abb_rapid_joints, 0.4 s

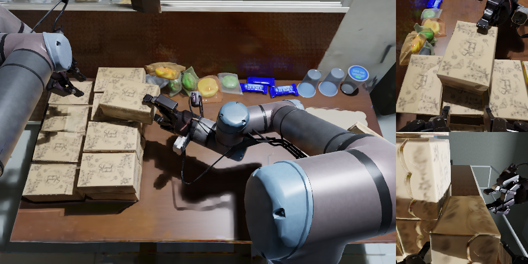R joints 102 -63 107 -44 39 -89, 558 160 181, 46 89 0, 0 0 100, 87. L joints 92 -77 91 -105 -115 -91, 579 342 246, 2 -42 -91, -100 -5 0, 49. Camera 43 11 947, 49 -1 -87, 0 -100 1
T_ROB_R: MoveAbsJ [101.9,-63.2,107.1,-43.9,39.0,-89.2], vmax, fine, tool0;
T_ROB_R: g_MoveTo 87.4;
T_ROB_L: MoveAbsJ [91.6,-76.7,91.2,-104.7,-115.4,-90.9], vmax, fine, tool0;
T_ROB_L: g_MoveTo 49.4;

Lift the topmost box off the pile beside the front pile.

T_ROB_R: MoveAbsJ [102.2,-63.2,106.7,-43.6,39.4,-89.2], vmax, fine, tool0;
T_ROB_R: g_MoveTo 72.6;
T_ROB_L: g_MoveTo 49.6;
